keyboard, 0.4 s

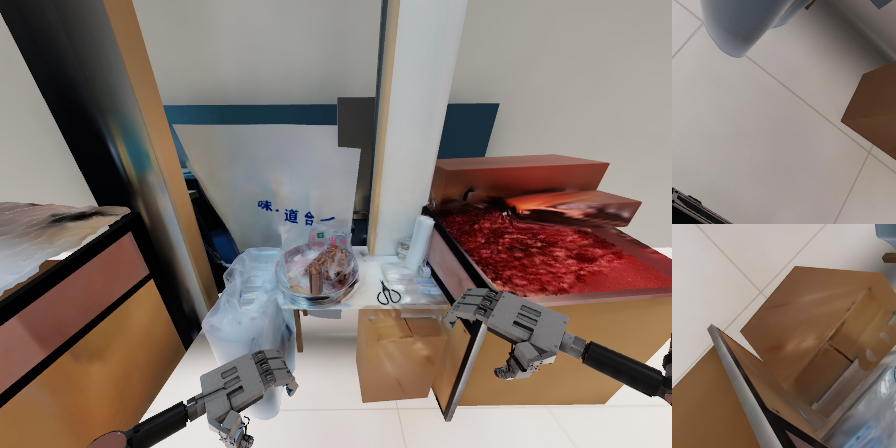R 382 534 360, 17 98 14, 13 12 -98, 110, tips -101 -42 147, -143 -173 141, -115 -192 138, -85 -206 137. L -198 679 285, -8 100 4, 38 0 92, 103, tips -104 47 144, -135 171 142, -103 183 142, -74 197 139. Base. Camera 793, 0 44 90, 100 1 0

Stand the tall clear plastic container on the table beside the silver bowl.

R> a3 r10 w8 l1 L> r21 w1 x3 thumb 0 1 0 index 2 -3 1 middle 2 -3 0 ring 2 -3 0
